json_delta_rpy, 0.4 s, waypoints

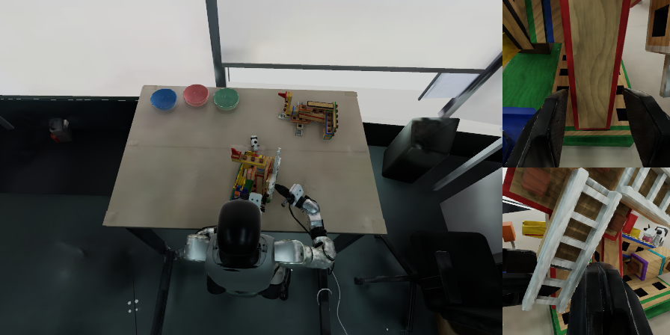R 301 -120 107, 56 83 1, 83 -56 -1, 0. L 283 -56 77, 94 -23 -25, -22 -97 6, 41. Camera -180 -18 1139, 48 0 -88, 4 -100 2

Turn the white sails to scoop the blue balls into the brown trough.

{"right": {"position": {"x": 2.0, "y": 4.9, "z": -3.3}, "rotation": {"roll": -0.1, "pitch": 0.1, "yaw": 0.6}}, "left": {"position": {"x": 11.1, "y": -1.0, "z": -9.4}, "rotation": {"roll": 0.0, "pitch": -0.2, "yaw": 0.3}, "grip": 0.46}}
